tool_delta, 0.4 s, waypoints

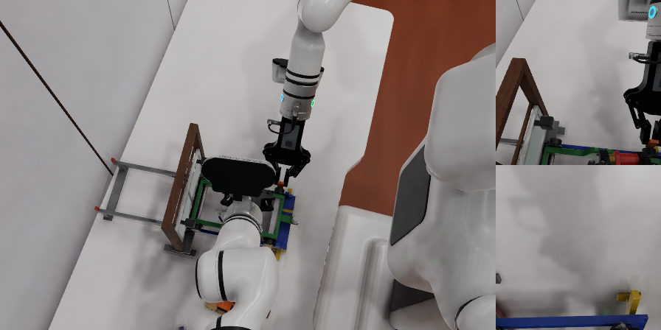R 66 878 321, -14 77 -63, 98 0 -21, 11. L 3 814 277, 7 81 59, 99 1 -13, 33. Camera 949, 0 93 37, 100 0 0

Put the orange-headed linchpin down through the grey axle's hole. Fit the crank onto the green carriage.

R501500502500500501513 L501499500500500500467
